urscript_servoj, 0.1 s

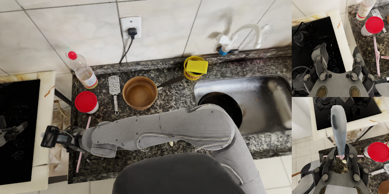R joints -152 105 156 -84 31 12 11, 321 329 199, 18 80 -58, 97 -24 -3, 24. L joints 62 29 -39 -103 -10 -23 -4, 409 524 211, 74 -19 -65, -25 -97 0, 78. Camera 185 21 908, 36 -4 -93, -12 -99 0
servoj([-2.6597, 1.8357, 2.7158, -1.4672, 0.5435, 0.2159, 0.1877]) # right
rq_move(204) # right
servoj([1.0839, 0.5003, -0.6753, -1.7963, -0.1693, -0.4060, -0.0743]) # left
rq_move(90) # left

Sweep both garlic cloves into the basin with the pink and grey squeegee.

servoj([-2.6782, 1.8435, 2.7011, -1.4597, 0.5325, 0.2166, 0.1670]) # right
rq_move(255) # right
rq_move(89) # left
